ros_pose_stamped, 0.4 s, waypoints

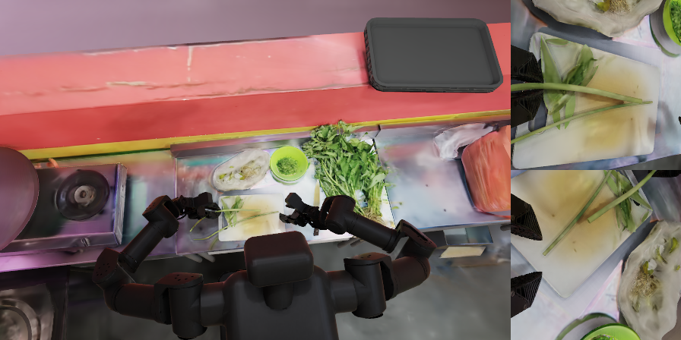R 338 -102 81, 38 41 -83, 73 -68 -1, 40. L 369 191 62, 4 -57 -82, -100 -8 0, 7. Camera 23 41 1424, 36 -2 -93, -10 -99 -1
right_pose: {position: {x: 0.3376, y: -0.1019, z: 0.0811}, orientation: {x: -0.878, y: -0.379, z: -0.266, w: 0.120}}
right_gripper: {position: 0.0401}
left_pose: {position: {x: 0.3686, y: 0.1906, z: 0.0624}, orientation: {x: 0.702, y: -0.645, z: 0.221, w: 0.206}}
left_gripper: {position: 0.0074}

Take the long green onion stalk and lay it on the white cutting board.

right_pose: {position: {x: 0.3234, y: -0.1457, z: 0.0719}, orientation: {x: -0.930, y: -0.248, z: -0.262, w: 0.071}}
right_gripper: {position: 0.0452}
left_pose: {position: {x: 0.3707, y: 0.2172, z: 0.0526}, orientation: {x: 0.699, y: -0.648, z: 0.220, w: 0.206}}
left_gripper: {position: 0.0043}
